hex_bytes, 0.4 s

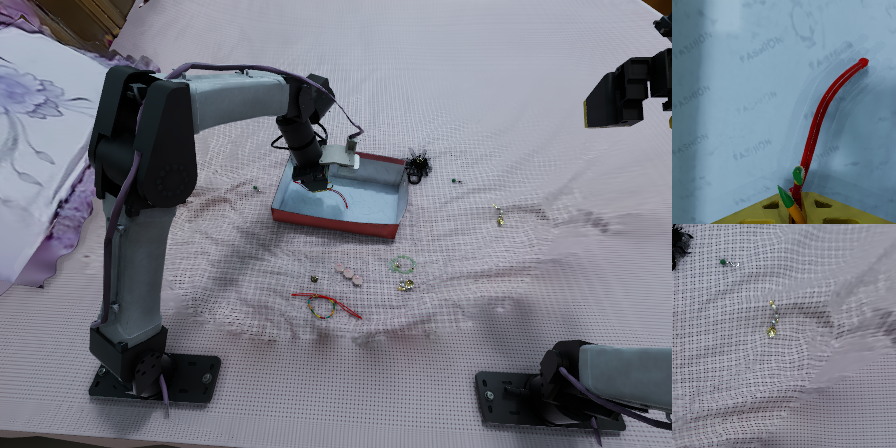R 370 234 324, 4 86 50, 100 -1 -6, 94. L -44 496 468, 25 97 0, -6 2 -100, 4. Camera 548, -2 81 59, 100 3 0

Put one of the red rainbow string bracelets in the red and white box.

8008008008008008000008037FC80E7FB7F8800FFF
